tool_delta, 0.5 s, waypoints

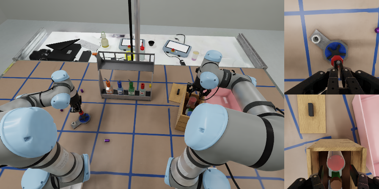R 346 750 593, -1 100 0, 95 1 -31, 58. L -398 840 538, 1 100 -1, 6 1 100, 7. Camera 949, 1 78 63, 100 -1 0

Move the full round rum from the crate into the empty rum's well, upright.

R500500534500500500499 L500500530500500500494
